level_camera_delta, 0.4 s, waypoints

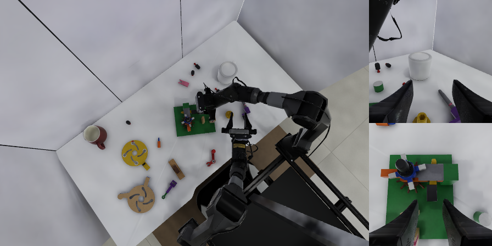R 72 910 249, -51 86 -7, -14 0 99, 31. L 237 873 208, 7 12 99, 99 -9 -6, 52. Camera 1022, 0 98 20, 100 0 0

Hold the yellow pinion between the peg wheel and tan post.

R500500500500500500501 L490618488488492510501
